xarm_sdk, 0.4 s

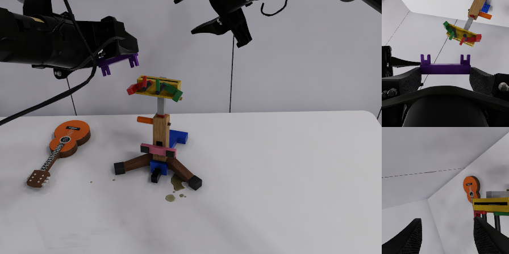R 455 -55 351, 54 61 -59, -35 -47 -81, 49. L 362 71 334, 65 -58 -49, 38 81 -46, 71. Camera -181 -3 618, 78 -6 -62, -8 -100 0
right.set_servo_cartesian([454.6, -54.6, 350.9, -125.9, -2.2, -39.7])
right.set_gripper_position(416)
left.set_servo_cartesian([362.5, 71.0, 334.4, -136.8, 48.2, -170.2])
left.set_gripper_position(608)

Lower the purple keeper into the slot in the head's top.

right.set_servo_cartesian([454.7, -54.6, 350.9, -125.9, -2.2, -39.7])
right.set_gripper_position(418)
left.set_servo_cartesian([435.9, 43.4, 341.4, -151.7, 69.1, -180.2])
left.set_gripper_position(256)
